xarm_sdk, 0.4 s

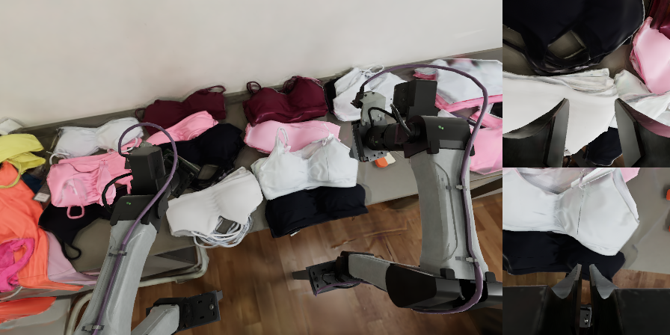R 285 -307 256, 53 9 -84, 12 -99 -2, 8. L 358 142 183, 69 -21 -69, 35 -74 57, 49. Camera 51 31 802, 42 -10 -90, -22 -97 0
right.set_servo_cartesian([285.5, -307.3, 255.9, -178.4, -32.4, 6.1])
right.set_gripper_position(83)
left.set_servo_cartesian([357.9, 142.4, 182.8, 140.3, -25.8, 45.4])
left.set_gripper_position(478)

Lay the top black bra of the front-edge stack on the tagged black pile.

right.set_servo_cartesian([269.6, -315.2, 231.9, -168.6, -31.2, 2.6])
right.set_gripper_position(219)
left.set_servo_cartesian([332.7, 102.8, 189.5, 143.9, -25.5, 38.8])
left.set_gripper_position(486)
